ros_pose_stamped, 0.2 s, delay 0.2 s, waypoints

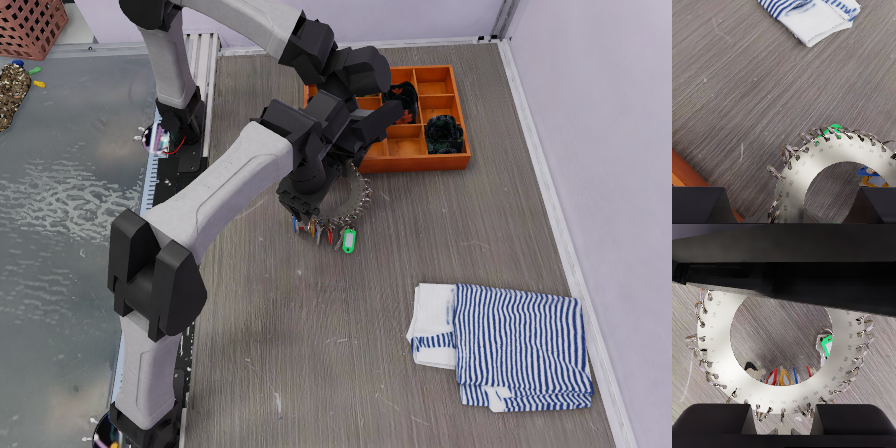R 257 18 110, 11 14 -98, 80 -60 0, 11. L 350 131 97, 30 -49 -82, -77 -63 10, 27. Camera 291 -361 832, 3 45 -89, 100 -7 0
right_pose: {position: {x: 0.2573, y: 0.0178, z: 0.1105}, orientation: {x: -0.890, y: -0.446, z: -0.081, w: 0.039}}
right_gripper: {position: 0.0112}
left_pose: {position: {x: 0.3499, y: 0.1307, z: 0.0966}, orientation: {x: 0.869, y: -0.394, z: 0.248, w: 0.169}}
left_gripper: {position: 0.0268}

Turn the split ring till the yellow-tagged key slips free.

right_pose: {position: {x: 0.2573, y: 0.0178, z: 0.1065}, orientation: {x: -0.890, y: -0.446, z: -0.085, w: 0.042}}
right_gripper: {position: 0.0121}
left_pose: {position: {x: 0.3500, y: 0.1310, z: 0.0946}, orientation: {x: 0.871, y: -0.391, z: 0.243, w: 0.173}}
left_gripper: {position: 0.0000}
